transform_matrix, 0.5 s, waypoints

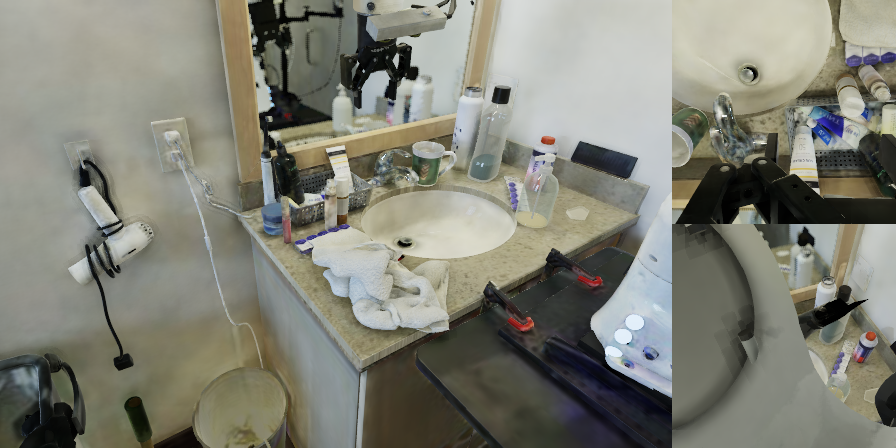R 540 123 302, 11 -12 -99, 14 98 -11, 75. Camera -100 629 505, 72 -46 -52, -54 -84 1
matrix: -0.984 0.140 0.107 0.540 0.126 0.984 -0.125 0.123 -0.123 -0.109 -0.986 0.302; gripper: 0.075

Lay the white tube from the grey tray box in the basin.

matrix: -0.849 0.028 0.527 0.687 0.032 0.999 -0.002 0.076 -0.527 0.015 -0.850 0.156; gripper: 0.074
